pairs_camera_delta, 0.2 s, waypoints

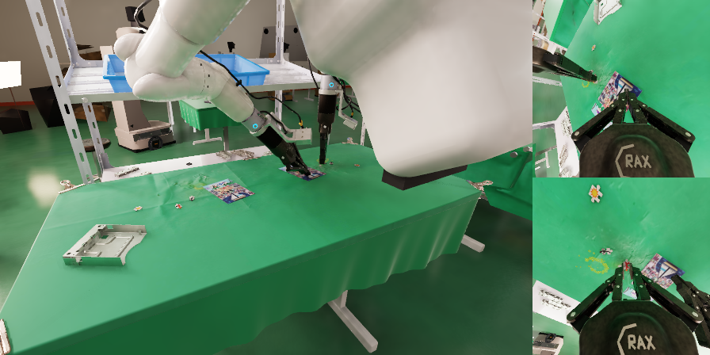R 212 -65 1031, 1 92 40, -30 38 -87, 12. L 140 -16 938, 63 52 57, -14 80 -58, 0. Camera 381, 0 -92 -40

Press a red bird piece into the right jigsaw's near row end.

R: position x=-16 y=-5 z=-6 rotation rx=+0.0 ry=+8.0 rz=+4.1 grip=-12 | L: position x=+2 y=+3 z=+0 rotation rx=-0.1 ry=+0.1 rz=+0.0
